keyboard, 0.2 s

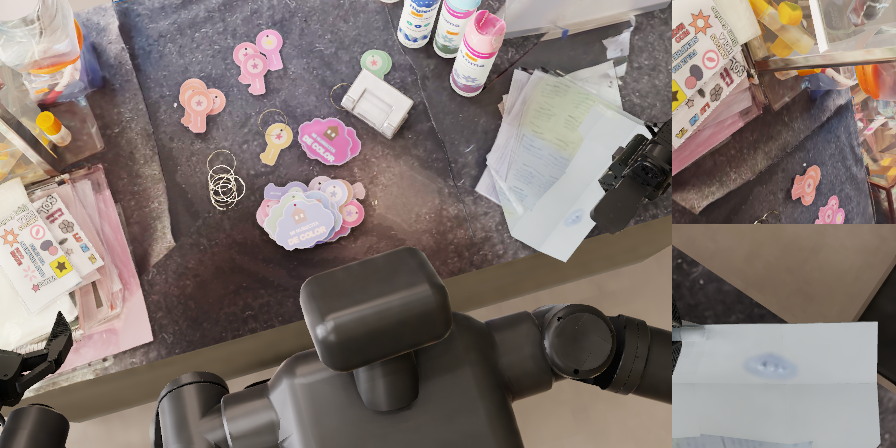R 440 1428 382, 0 100 0, -77 0 64, 8. L -427 1307 194, 12 59 80, 99 -1 -14, 95. Camera 1497, 0 97 23, 100 0 0

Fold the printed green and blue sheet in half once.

R> a8 r18 w7 x8
